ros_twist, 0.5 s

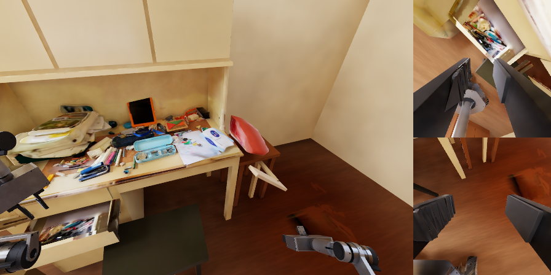R 615 -399 -186, 51 1 -86, 0 -100 -1, 72. L 594 601 79, 0 1 -100, 89 -47 0, 33. Base. Camera 252 -1 627, 82 0 -57, 0 -100 0

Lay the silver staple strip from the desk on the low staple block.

right_twist: {linear: {x: 0.000, y: 0.000, z: 0.000}, angular: {x: 0.00, y: 0.00, z: 0.00}}
right_gripper: {position: 0.072}
left_twist: {linear: {x: 0.000, y: 0.000, z: 0.000}, angular: {x: 0.00, y: 0.00, z: 0.00}}
left_gripper: {position: 0.033}
cmd_vel: {linear: {x: 0.049, y: -0.009}, angular: {z: -0.087}}
